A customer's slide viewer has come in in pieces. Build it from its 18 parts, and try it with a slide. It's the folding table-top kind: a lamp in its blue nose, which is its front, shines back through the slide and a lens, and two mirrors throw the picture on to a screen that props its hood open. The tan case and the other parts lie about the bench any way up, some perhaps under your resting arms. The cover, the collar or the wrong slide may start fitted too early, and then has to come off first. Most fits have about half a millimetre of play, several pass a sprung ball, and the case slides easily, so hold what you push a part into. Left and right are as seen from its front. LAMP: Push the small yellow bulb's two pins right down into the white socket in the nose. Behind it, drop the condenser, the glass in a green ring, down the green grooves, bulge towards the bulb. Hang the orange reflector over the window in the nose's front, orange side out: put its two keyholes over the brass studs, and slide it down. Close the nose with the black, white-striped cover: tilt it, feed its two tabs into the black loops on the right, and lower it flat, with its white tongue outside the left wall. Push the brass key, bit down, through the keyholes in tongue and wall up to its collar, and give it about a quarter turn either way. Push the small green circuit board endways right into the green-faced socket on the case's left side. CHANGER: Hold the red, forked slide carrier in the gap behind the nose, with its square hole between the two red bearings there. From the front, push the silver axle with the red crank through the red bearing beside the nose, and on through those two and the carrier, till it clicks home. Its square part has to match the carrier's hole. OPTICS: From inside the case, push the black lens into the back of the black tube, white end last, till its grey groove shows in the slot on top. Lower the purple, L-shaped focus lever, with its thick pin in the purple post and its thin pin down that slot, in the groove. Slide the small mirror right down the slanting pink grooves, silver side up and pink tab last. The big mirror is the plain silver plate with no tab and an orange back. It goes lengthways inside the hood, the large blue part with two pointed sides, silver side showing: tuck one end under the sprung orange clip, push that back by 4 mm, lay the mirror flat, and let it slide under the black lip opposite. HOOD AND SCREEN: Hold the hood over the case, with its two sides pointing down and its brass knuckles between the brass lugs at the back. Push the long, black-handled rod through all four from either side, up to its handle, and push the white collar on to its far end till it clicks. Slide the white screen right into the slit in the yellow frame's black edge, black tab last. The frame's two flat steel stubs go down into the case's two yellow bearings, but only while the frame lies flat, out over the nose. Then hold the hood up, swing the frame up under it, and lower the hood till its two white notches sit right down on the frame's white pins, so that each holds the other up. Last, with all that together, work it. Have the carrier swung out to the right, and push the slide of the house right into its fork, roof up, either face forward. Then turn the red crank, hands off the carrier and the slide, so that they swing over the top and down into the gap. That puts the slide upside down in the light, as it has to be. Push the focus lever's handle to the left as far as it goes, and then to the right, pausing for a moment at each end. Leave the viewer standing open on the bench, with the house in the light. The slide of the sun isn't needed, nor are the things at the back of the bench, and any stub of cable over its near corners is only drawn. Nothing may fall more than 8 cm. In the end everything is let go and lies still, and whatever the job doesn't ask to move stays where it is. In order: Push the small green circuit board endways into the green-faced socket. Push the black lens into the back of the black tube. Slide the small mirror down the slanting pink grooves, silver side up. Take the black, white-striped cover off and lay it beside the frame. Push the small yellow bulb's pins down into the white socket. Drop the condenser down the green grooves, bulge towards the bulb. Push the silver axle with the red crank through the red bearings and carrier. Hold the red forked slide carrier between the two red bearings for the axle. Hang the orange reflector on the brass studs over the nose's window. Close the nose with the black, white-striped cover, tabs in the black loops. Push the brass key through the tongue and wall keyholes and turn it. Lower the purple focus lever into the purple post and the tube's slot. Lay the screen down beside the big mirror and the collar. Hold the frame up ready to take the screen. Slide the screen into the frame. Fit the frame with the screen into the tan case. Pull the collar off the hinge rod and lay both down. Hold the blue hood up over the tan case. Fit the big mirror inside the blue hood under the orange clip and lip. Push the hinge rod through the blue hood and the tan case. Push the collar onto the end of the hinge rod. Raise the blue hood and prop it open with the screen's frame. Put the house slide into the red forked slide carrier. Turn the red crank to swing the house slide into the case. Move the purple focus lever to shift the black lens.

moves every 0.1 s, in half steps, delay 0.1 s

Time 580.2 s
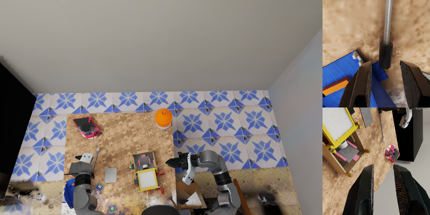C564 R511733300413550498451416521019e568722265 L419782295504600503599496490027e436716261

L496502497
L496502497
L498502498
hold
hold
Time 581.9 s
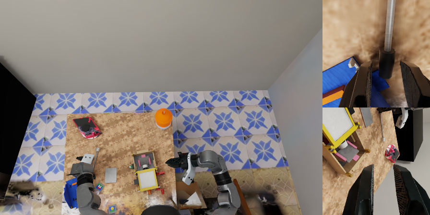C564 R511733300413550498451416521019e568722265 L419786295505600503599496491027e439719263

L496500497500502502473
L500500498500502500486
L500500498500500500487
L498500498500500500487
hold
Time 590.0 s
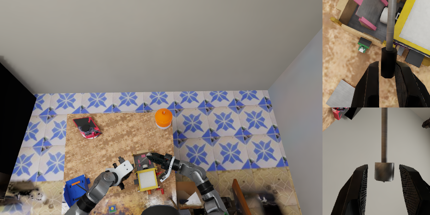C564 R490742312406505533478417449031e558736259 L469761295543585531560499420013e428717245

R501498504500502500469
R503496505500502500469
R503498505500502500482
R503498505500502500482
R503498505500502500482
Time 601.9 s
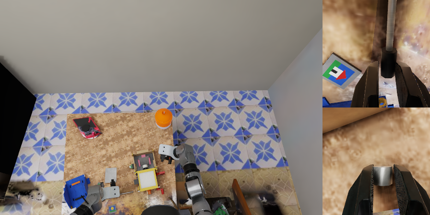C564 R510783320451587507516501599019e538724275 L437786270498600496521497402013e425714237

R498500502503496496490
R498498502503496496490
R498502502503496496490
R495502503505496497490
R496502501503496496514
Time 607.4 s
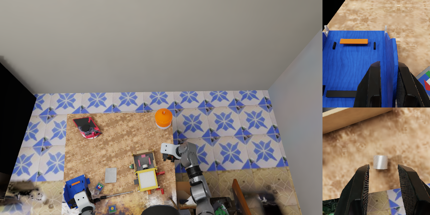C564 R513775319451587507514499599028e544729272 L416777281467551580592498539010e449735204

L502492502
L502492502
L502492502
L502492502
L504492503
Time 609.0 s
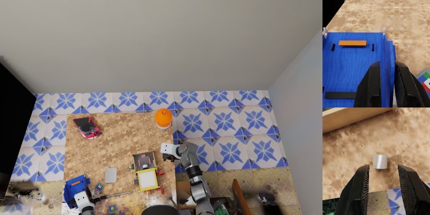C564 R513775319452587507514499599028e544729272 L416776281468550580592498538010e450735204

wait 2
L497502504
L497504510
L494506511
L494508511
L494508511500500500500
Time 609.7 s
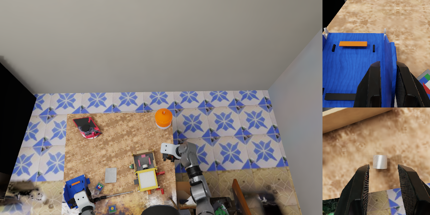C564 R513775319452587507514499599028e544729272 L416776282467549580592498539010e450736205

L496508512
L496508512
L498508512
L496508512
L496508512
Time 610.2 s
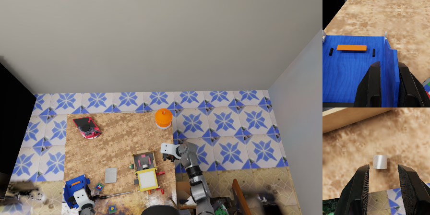C564 R513775319452587507514499599028e544729272 L415778284467549581592497540010e449737207

L496508514
L496510514
L497508510
L497506508
L496506512
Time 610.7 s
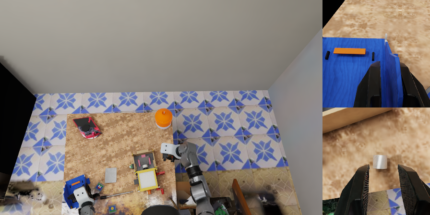C564 R513775319452587507514499599028e544729272 L414779286467549580592497540010e448738210

L498506514
L499506510
L499504504
L499502504500502502489
L501500504500502502489
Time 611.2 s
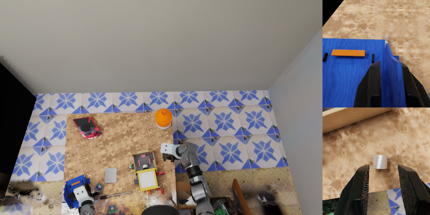C564 R513775319452587507514499599028e544729272 L413780287467549580592497540006e448739211

L501500504
L502502502
L502502502
L502502502
L501502504
L502502502
L502502502
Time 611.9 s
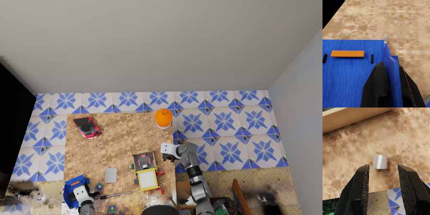C564 R513775319452587507514499599028e544729272 L413779287467549580592497540002e448739211

L503502505
L502502502
L502502502
L502502502
L502502502
L502502502
L502502502
L502502502
L504502503
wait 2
R508484499 L500488500
R514468500502498498500 L498478498
R532440501 L498470500
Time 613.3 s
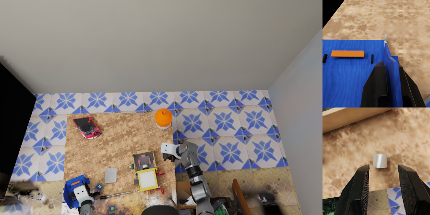C564 R514774320452587508513499599028e545728272 L414779288468550580592498538002e448738211

R549428497 L496464501
R559424495 L514466502504508503498
R559428495e560470503 L530464502506520503498
R555442494e559468500 L564458507508542503498
R548456491 L590452509510558503498
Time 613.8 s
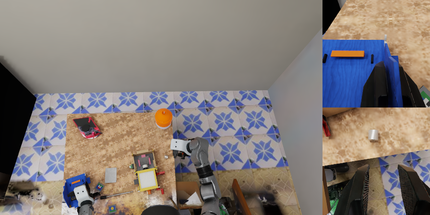C564 R526759320454588509514497599028e553726272 L417773288474549583595499531002e446736208

R525472492497496506500 L611452512514570504498
R529478498 L620456511514574504498
R516486500 L622464510513578506498
R512492502e520480499 L622468506513578506498
R504496501e518480501 L623472504512578504498
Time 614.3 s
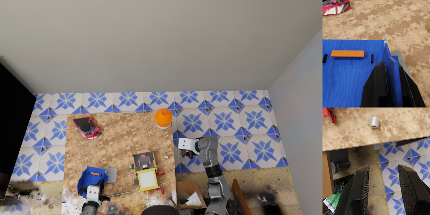C564 R532754319453588508512498599028e560721272 L441765290519542588598500478002e442730206

L623476502512578504498
R496502497 L623476502512578504498e483514544
L622480498512578504498e488518553
R504496503 L618484497509576505498
R504496503e514480500 L618486495509578505498
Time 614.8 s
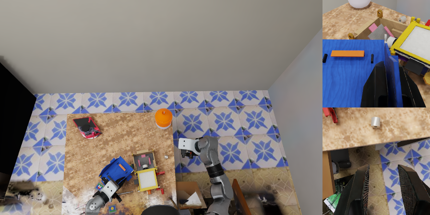C564 R532754319453588507511498599028e562719272 L468760291566537565568507427002e438732215

R504496503e516478500 L618488493507578505498
R504498499 L616490493507576505498
R496500497 L611498490505574505498
R502496502 L606506491505570505498
R506496503 L590514491504560503498
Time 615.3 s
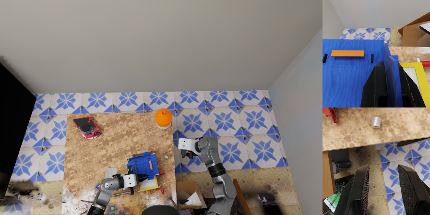C564 R532754319453588507511498599028e564717272 L494756291591537521515517403002e438736235

R506496503e510482501 L576518493504552503498
R506494503e512480502 L553516494502536502498
R504496501 L541510498502528500498
R487486494503500519488 L520504499502514500498
R481472493511500536488 L512496504502506498498
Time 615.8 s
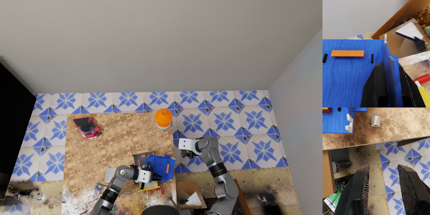C564 R532754318452588507511498599025e565716271 L508760289592539491484518403002e446738250

R468466487520498559493 L505492505
R457464488528498573500 L505490505
R453466487533496582500 L505490505
R451466489534496584500 L505490507
R457474492533496582500 L505490507
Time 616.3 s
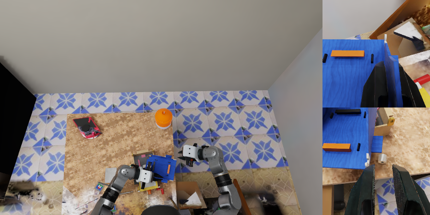C564 R523752313419558513510491599016e568724263 L508761289591539490482517403002e447738251

R467486493531498577500 L505490507
R482498495524500558500 L505488507
R497510495516502541500 L505488505
R508510497507504519500 L505488505
R508504499503504508500 L505488505
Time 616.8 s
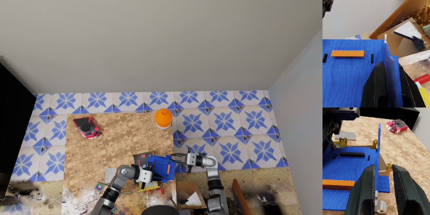C564 R516752311402514516514480597016e560734260 L508761289591539490482517403002e447738251

R510498501 L505488505
R508500501 L505488507
R508500501 L505490507
R508500501 L503492505
R508500501 L503492505
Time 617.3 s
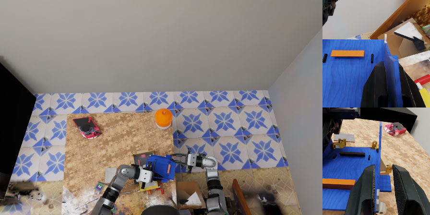C564 R516752311402512517514479597016e559734260 L508760289591539490482518403002e447738251

R508500501 L503492505
R508500501 L503492505
R506500499 L503492505
R504502499 L503492505
L504494503
L504496503
L502496502
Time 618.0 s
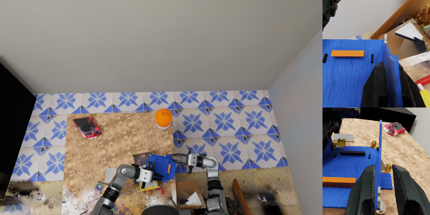C564 R516752311402512518515480597016e559735260 L509760289592539490482519403002e447738251

L502496500
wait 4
R498504498502500502500
R497506495501500504500
R497506495
R496504497
R498504498
R498504498
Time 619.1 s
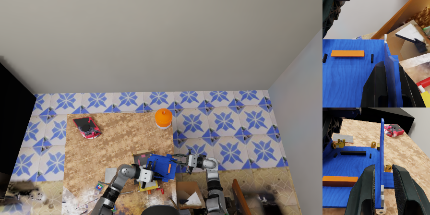C564 R516752311402510519516479596016e559735259 L509759290592538490482519403002e447738251

hold
hold
hold
hold
hold
hold
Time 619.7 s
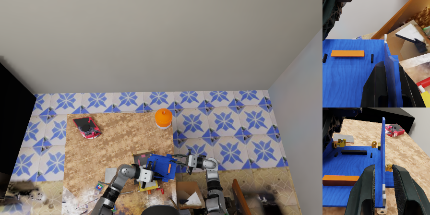C564 R516753311402510518516479596016e558735259 L509759290592538490482519403002e447738251

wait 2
R492498501
R488498502
R483498504
R482502501
R481500503
R482500501
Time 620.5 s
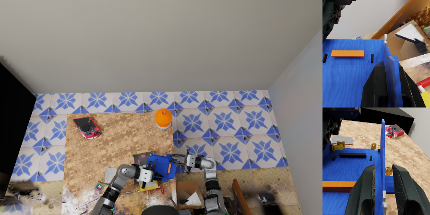C564 R514753311402509519517480596016e558735260 L509759290592538490482519403002e447738251

R481500503
R481502503
R484502502
R484504502
R483504504
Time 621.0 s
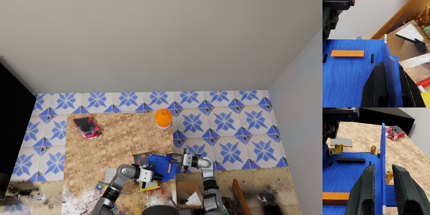C564 R511753312402509519517479596016e556736260 L509759290592538490482519403002e447738251

R482502501
R490502503
R496502499
R496502499500500498484
R496500499500500498484
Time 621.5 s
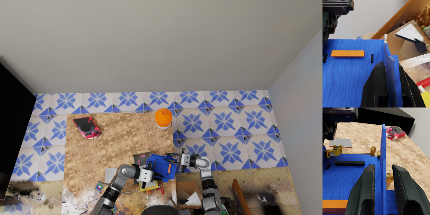C564 R509753312402509519517479596011e555736261 L509759290592538490482519403002e447738251

R496500499500500498495
R496502497
R498502498
R498502498
R496502497
R496502497
R496502497
R498502498
R496502497
R496502497
R496502497
R498502498
R496502497
R498502498
R498502498
R498502498
R496502497
R498502498
R498502498
R496502497
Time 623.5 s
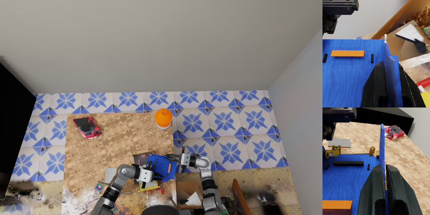C564 R509753312402509520517480596003e555736260 L509759290592538490482519403002e447738251

R496502497
R498502498
R498502498
R498502498
R496502497
R496502497
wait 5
L498500500500500500514
L500500500500500500512
L500500500502500500508
hold
hold
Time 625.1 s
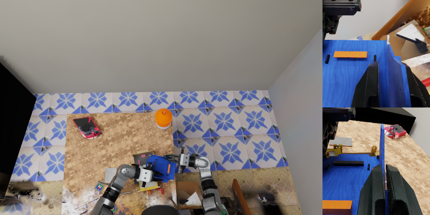C564 R508753312402510519516479596003e555736260 L509759290592538491483519403013e447738251

hold
L488496498
L478492499
L463484503
L457476504
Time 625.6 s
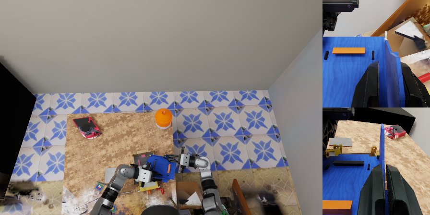C564 R508753312402510519516479596003e555736260 L506759290591540491482519404013e445737250

L445466504499488496500
L435460503499476494500
L415452502497454493500
L403446502497440492500
L401454500495430491540
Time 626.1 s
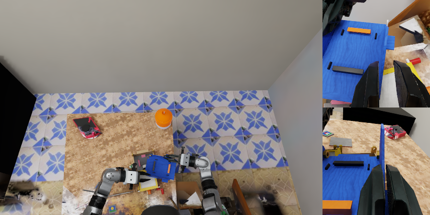C564 R508753312402510519516479596003e555736260 L492754289592539506500516401013e437733241

L409460503497428492540
L418474506495426491540e484462405
L422484509495426493522
L432496510491426495510
L438502511486426496500
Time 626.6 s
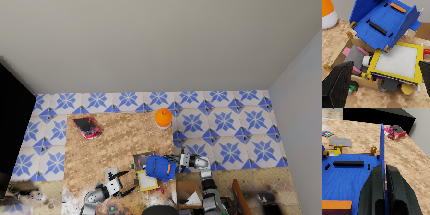C564 R508753312402510519516479596003e555736260 L473752288577538551553507415066e432726218

L446510510482426495500
L450516507478428497500
L451524501474428498500
L450532495472430500500
L442548485467432501500
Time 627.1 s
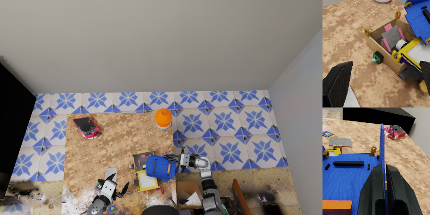C564 R508753312402510519516479596003e555736260 L461754290541546579590496456067e436725208

L434562478463434505500
L432580478465444507500
L438592481469456508500
L448592484475468506500
L456588485479478507500
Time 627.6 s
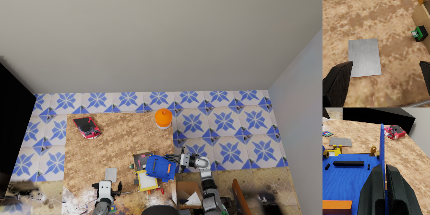C564 R508753312402510519516479596003e555736260 L449768288506563577600493497067e440730208

L465568489485486508500
L475552490489490506500
L485530492493494505500
L491516491
L493508493
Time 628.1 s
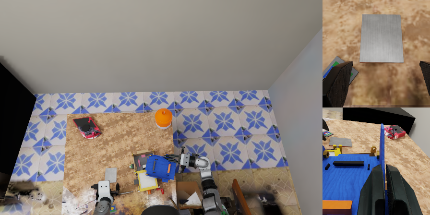C564 R508753312402510519516479596003e555736260 L444779287498569572600497507067e442734210

L495506493
L495506493
L495506493
L495506493
L495506493
L495504493
L495504493
L495504493
L497504493
L495504493
L495504493
L497504493
L495504493
L495504493
L497504493
L497504493
L495504493
L497504493
L497504493
L497506493
L497506493
L497506493
L497504493
L497504493
L497504493
L497502495
L497502495
L497502495
L497502495
L496506499
L496510501
L494514501
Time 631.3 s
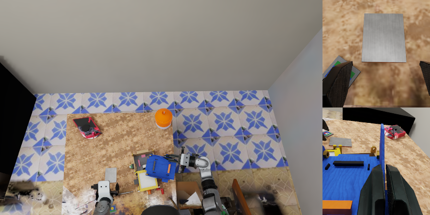C564 R508753312402510519516479596003e555736260 L444780287496570572600498507067e442734210

L497512504
L497512504
L497512504
L497512506
L497510506
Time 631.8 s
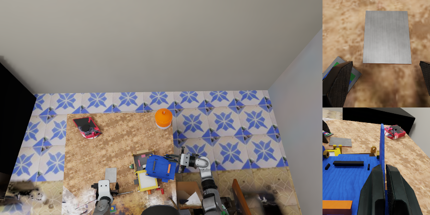C564 R508753312402510519516479596003e555736260 L443782288496570571600498508067e442735212

L497510506
L497510506
L499512506
L499510506
L499510506
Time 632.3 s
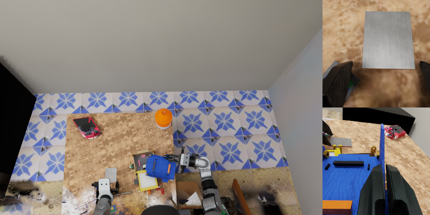C564 R508753312402510519516479596003e555736260 L443784290496570571600498508067e443736214

L497510508
L497510508
L497510506
L500506502
L500504500
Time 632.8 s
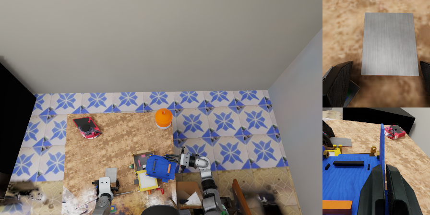C564 R508753312402510519516479596003e555736260 L442785291496570572600498508067e443737216

L500504498
L500504498
L501504496
L501504496
L501504496
L501504496
L501504496
L501504496
L501504496
L501504496
L501502496
L501502496
L500502498
hold
L500504498
L500504498
L500504498
L501504496
L501504496
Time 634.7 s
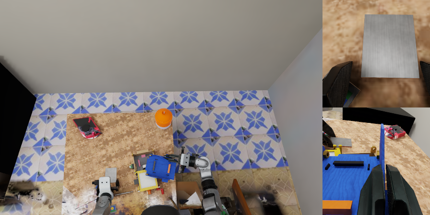C564 R508753312402510519516479596003e555736260 L442785292496569572600498507067e443737216

L500502498498500500460
L501504496496500499460
L503504496496500499460
L503504496496500499460
L501504496498500500460
